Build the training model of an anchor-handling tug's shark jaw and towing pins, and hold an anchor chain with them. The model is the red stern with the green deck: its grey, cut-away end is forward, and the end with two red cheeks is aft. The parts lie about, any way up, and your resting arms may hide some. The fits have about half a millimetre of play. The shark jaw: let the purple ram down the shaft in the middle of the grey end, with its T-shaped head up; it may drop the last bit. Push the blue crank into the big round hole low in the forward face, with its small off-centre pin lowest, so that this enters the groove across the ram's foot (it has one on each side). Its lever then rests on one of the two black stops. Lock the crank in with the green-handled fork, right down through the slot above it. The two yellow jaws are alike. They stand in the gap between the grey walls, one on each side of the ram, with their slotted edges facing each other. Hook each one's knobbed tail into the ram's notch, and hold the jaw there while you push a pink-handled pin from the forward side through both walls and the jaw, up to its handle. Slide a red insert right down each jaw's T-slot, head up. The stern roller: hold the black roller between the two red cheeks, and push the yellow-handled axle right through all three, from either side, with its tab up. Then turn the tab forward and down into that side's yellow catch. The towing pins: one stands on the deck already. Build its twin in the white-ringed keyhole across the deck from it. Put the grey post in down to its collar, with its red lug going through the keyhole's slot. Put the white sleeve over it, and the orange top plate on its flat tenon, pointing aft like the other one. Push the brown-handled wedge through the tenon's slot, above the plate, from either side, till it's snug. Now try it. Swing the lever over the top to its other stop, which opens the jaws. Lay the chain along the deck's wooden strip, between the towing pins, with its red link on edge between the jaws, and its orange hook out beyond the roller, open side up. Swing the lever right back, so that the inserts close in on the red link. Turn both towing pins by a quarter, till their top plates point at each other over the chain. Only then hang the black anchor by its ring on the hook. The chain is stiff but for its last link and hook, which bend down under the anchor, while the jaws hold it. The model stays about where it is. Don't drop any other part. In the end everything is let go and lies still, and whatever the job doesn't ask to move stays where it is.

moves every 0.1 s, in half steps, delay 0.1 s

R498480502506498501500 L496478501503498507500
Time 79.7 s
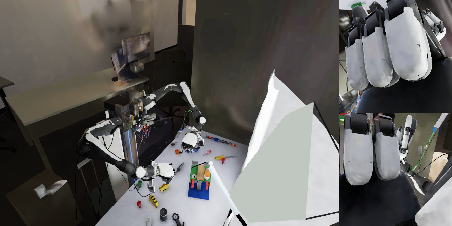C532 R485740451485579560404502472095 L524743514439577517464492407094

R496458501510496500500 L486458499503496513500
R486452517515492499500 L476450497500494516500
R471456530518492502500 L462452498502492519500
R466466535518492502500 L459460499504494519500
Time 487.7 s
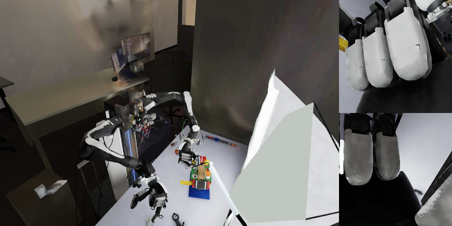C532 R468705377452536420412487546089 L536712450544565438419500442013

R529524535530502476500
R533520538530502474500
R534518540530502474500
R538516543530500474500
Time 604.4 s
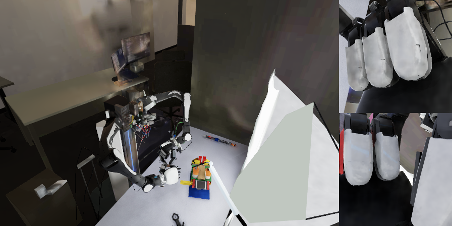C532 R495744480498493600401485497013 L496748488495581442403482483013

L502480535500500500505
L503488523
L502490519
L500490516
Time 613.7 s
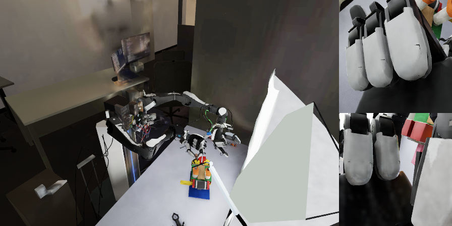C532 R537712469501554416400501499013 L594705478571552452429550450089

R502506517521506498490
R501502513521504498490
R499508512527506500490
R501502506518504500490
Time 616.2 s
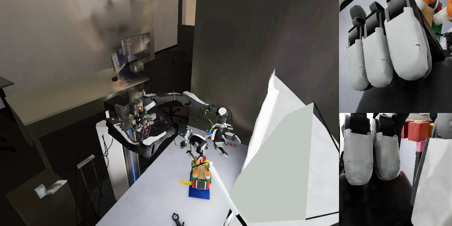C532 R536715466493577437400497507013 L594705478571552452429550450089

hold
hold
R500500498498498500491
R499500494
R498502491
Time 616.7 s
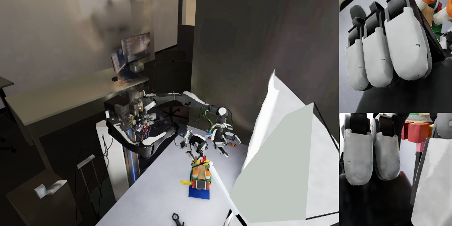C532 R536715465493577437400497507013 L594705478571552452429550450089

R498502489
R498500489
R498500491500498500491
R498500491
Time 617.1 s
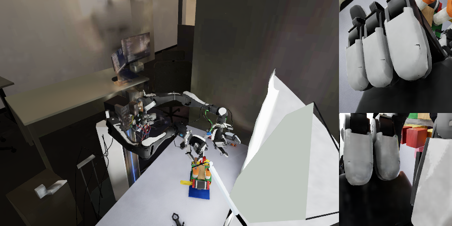C532 R536715464494577437400497506013 L594705478571552452429550450089

R498500489
R500500492
R501500496
hold
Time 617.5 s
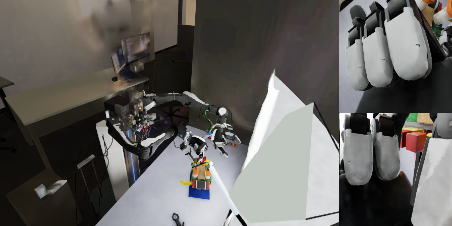C532 R536715462494577437400497506013 L594705478571552452429550450089

hold
R499500496
R500500490
R499500485
R499500485
R499502485
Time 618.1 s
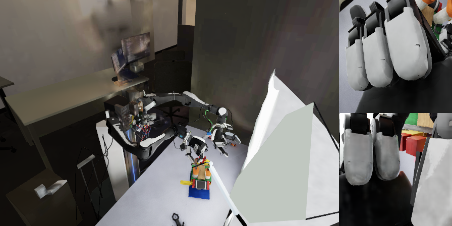C532 R536715461494577437400497506013 L594705478571552452429550450089

R499502487
R499502487
R499502487
R498500489
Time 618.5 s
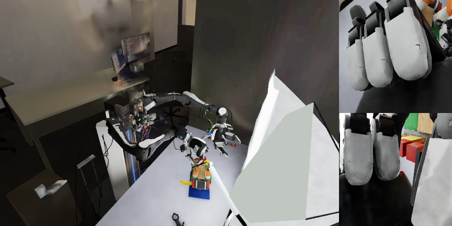C532 R535715459494577437400497506013 L594705478571552452429550450089

R498502489
R498502491
R497502493
R497502495
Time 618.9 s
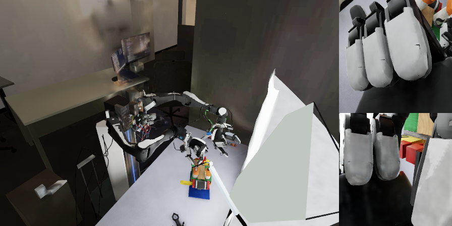C532 R535715458495577437400497505013 L594705478571552452429550450089

R499502496
R499502496
R499500496
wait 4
R500502500
R500502502
R499502504502502500523
R500502502502502500523
R502500502500502500515
R503498507500500500511
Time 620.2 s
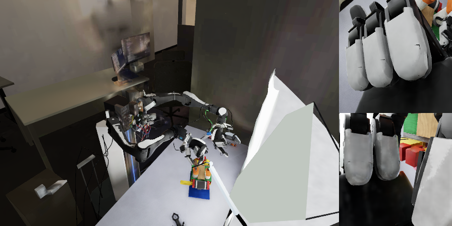C532 R535716457494577436400497506021 L594705478571552452429550450089

R502498509500498500508
R502498509500498500506
R503498507500498500505
R503500505500498500505
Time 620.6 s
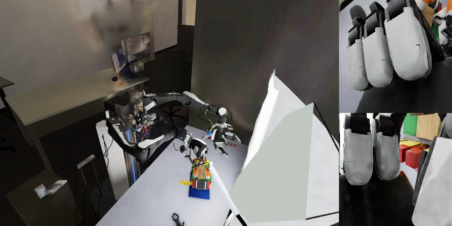C532 R535716457493577436400497507025 L594705478571552452429550450089

hold
R501492506
R501482513
R502474517
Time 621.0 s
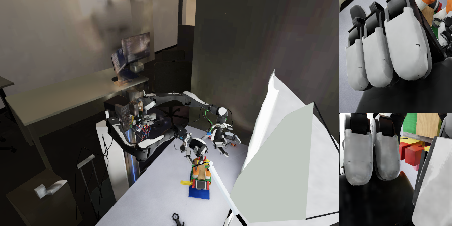C532 R535715458493577437400496506026 L594705478571552452429550450089

R504466519
R504464519
R504462521
R503474513
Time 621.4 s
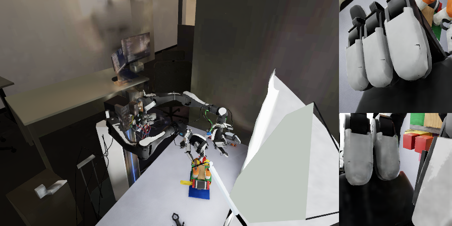C532 R535710461493577436400496506026 L594705478571552452429550450089

R503488507
hold
hold
hold
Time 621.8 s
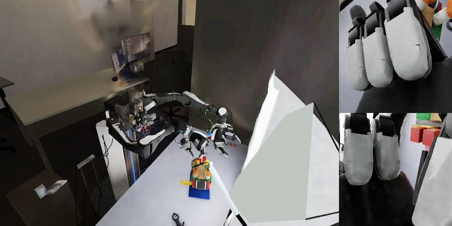C532 R536707463494577437400497506026 L594705478571552452429550450089

hold
R499498504497496503500
R500494510494490507500
R505492515493486515500
R510490521489482520500
R514490528489480522500
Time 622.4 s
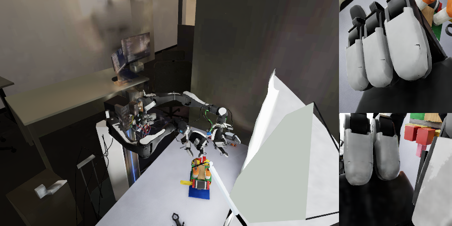C532 R536706464492573432401488499026 L594705478571552452429550450089

R517492534489480524500
R518498539489480524500
R521500544489478524500
R521504546488478526500
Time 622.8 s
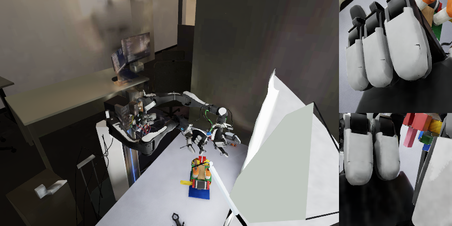C532 R539705470490564423406470487026 L594705478571552452429550450089

R520508547488478526500
R520514549489480524500
R519518551486480526500
R519522555486478526500
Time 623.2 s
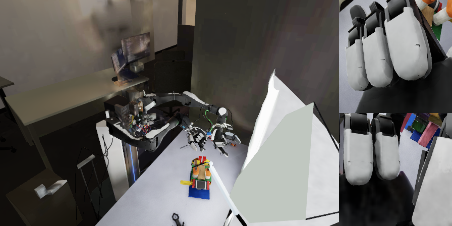C532 R542707478491554416416451477026 L594705478571552452429550450089

R516528557488478526500
R514534556488478526500
R514536556486478526500
R512540558487478524500
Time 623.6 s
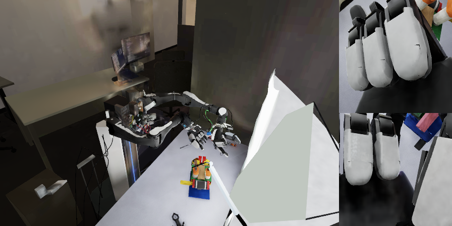C532 R546711488497543410431434471026 L594705478571552452429550450089

R508546559487478524500
R504552558487476524500
R502556556484476525500
R497562553485476523500
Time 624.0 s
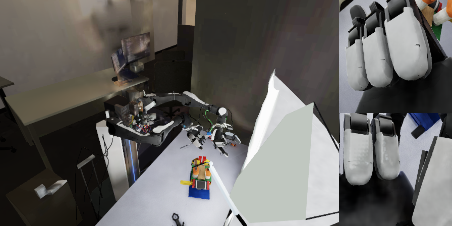C532 R548720498506534406448421468026 L594705478571552452429550450089

R491564551487478522500
R491544533493486515500
R488546528491486514500
R486556528486480515500
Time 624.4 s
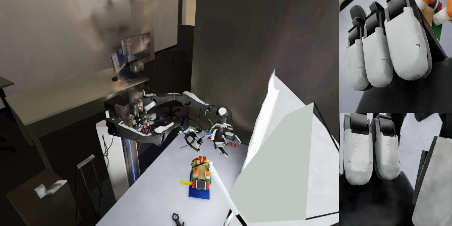C532 R546730507516528405465412468026 L594705478571552452429550450089

R487544520489486512500
R476554517491484514500
R471558518488478516500
R477544511491484512500
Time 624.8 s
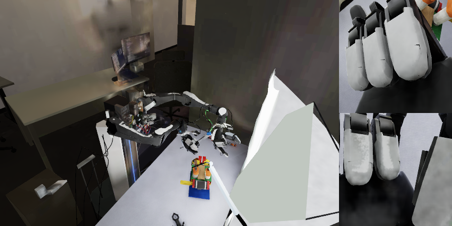C532 R544739510526521406476407472026 L594705478571552452429550450089

R467552501492484517500
R462556494487478520500
R473538492491486514500
R470538479492488517500
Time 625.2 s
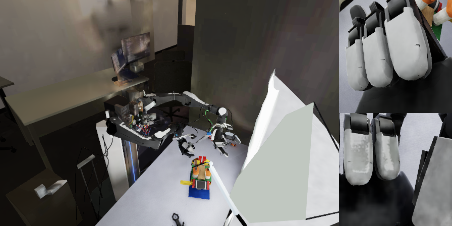C532 R538749512536519409491403477026 L594705478571552452429550450089

R469536475489482520500
R470532467487478524500
R469530463486478528500
R486516462486482526500
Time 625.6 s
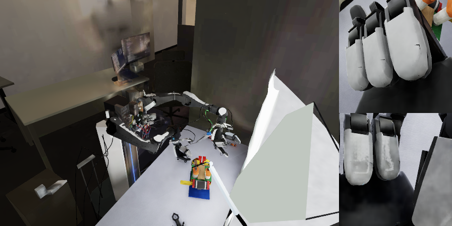C532 R532755508547518414508402484026 L594705478571552452429550450089

R500508461487484524500
R511502468490488516500
R516498473492492510500
R522498474495498503500
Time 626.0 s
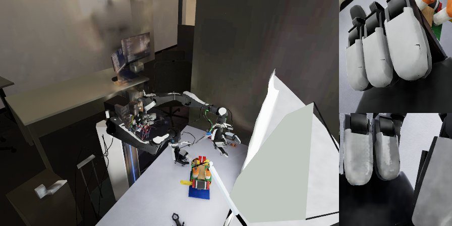C532 R531758504555519419524403493026 L594705478571552452429550450089

R526500477
R523500480
R516500485
R513500488
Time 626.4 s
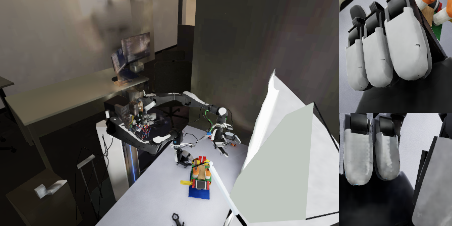C532 R535758500556518419526403496026 L594705478571552452429550450089

R513500488
R515500487
R515500487
R515500487
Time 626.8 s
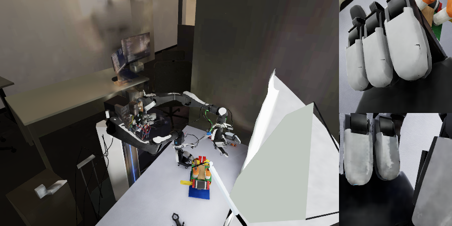C532 R537758499556518419526404496026 L594705478571552452429550450089

R510500492500500500472
R505498495500500500472
R503498497500502500484
R503500497500502500487
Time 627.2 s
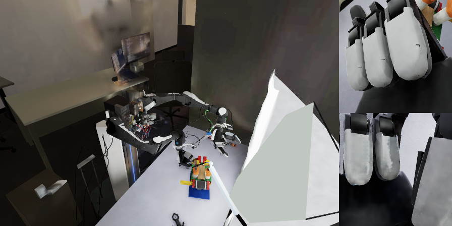C532 R539758498556519419526404496016 L594705478571552452429550450089

R503500497500500500487
R503500497500500498487
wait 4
R500480498
R498462500
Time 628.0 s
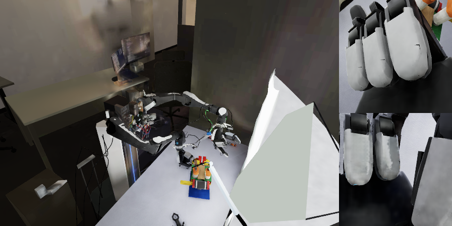C532 R539758498556519419526404495016 L594705478571552452429550450089

R509450496
R518446494
R528452494
R536454496
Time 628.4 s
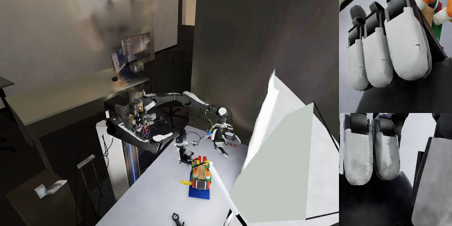C532 R540751498556520419527404495016 L594705478571552452429550450089

R546464494
R553472493
R551486491
R547496492
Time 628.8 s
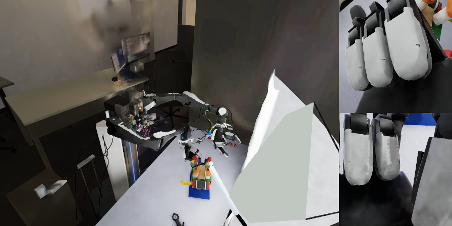C532 R550744496557518420525403496016 L594705478571552452429550450089

R543510493
R542520495
R538530496
R531536497
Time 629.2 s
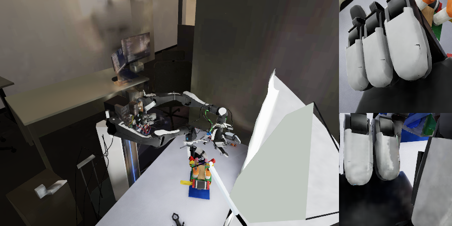C532 R558745495557519420525403495016 L594705478571552452429550450089

R516524500
R510522502
R507526504
R508530502
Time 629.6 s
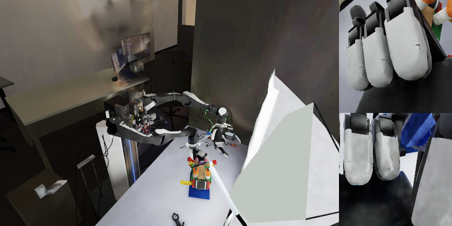C532 R563751494556519419525403495016 L594705478571552452429550450089

R503522503
R501516504
R499516504
R499514504
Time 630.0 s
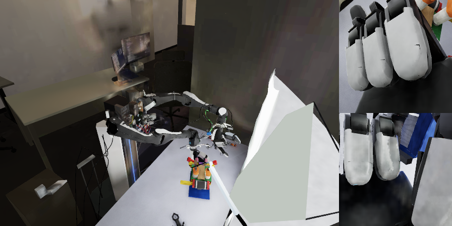C532 R564755494556518419525403495016 L594705478571552452429550450089

R499514504
R499520504
R497522503
R497522503
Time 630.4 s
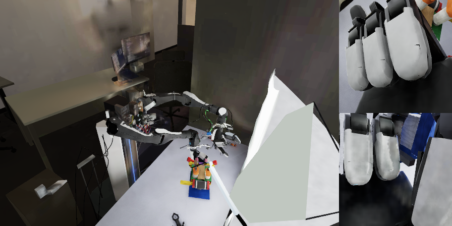C532 R564757494555518419525403495016 L594705478571552452429550450089

R497510503
R499504504
R499504504
R499504504
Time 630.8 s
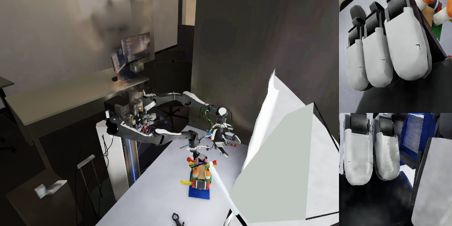C532 R564758494556518419525403495016 L594705478571552452429550450089

R497504503
R497504503
R499504504
hold
R499504504
R498504502
R500502502500500502522 L494498499497498505460
R500502502500498502522 L490496498494498509460
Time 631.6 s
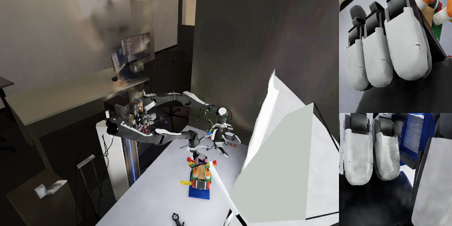C532 R564758494556518419525403496016 L594705478571552452429549449085

R495494503502500500517 L482492498486500515461
R489484504500502500511 L476492499481502520477
R482478508500500500508 L477490513476500523489
R479474512500500500506 L478488524476498527500
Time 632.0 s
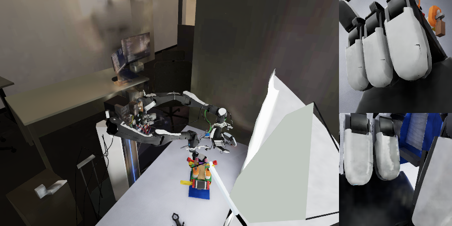C532 R562759495555519419526404495028 L591702477565554446424536445043

R476470515498498500505 L488484546474494527500
R474466515498498500505 L496478563472492525500
R474472515 L508472574474488523500
R477476513 L516464575475484521500
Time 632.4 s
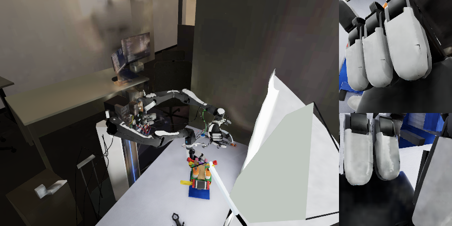C532 R556755498555519419526404495029 L588698484557553437422511438041

R484482507 L514470556483488513500
R479488512 L517470553483486511500
R469492520 L523460554479484512500
R471494520 L519468545483486511500
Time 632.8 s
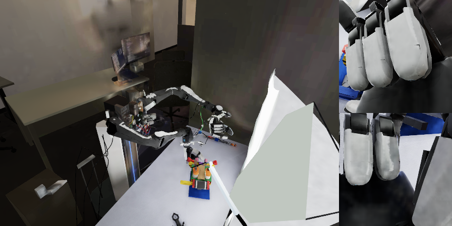C532 R551753500555519419526403495029 L591691495558548435428494431041

R475496519 L525464546483484511500
R476494515 L529458547479482512500
R481494510 L522466538484484509500
R492494507 L526464539483484511500
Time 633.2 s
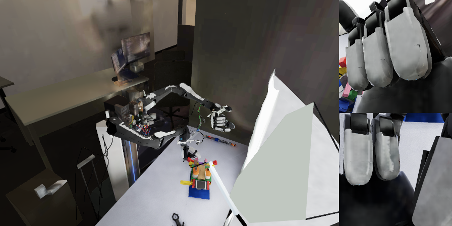C532 R547753504555519419526404494029 L594684501561544434435481427041

R500494500 L531458544479480514500
R503492497 L524470532484484509500
R503492497 L525472534483484511500
R503492497 L532466540479482514500
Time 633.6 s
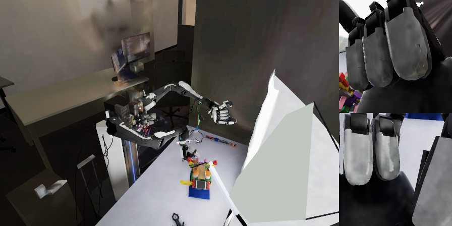C532 R546753505556520420526404495029 L600677509565540436445467423041

R501494496 L539462545474478517500
R500496498 L541464548474476517500
L539472545475478519500
L538478543475480521500
